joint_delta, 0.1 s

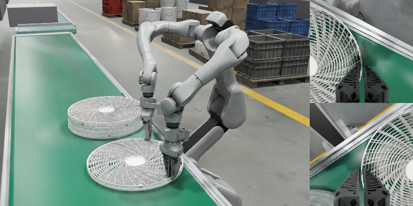R joints 27 -7 -124 -97 22 -25 52, 410 50 41, 1 0 -100, 57 82 1, 13. L joints -43 64 150 -82 25 -43 -36, 440 444 40, 1 0 -100, -44 90 0, 14. Camera 972 1684 873, -32 -88 -34, -94 34 0

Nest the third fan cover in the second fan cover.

R517489509483504500509499 L475510502489489487479499
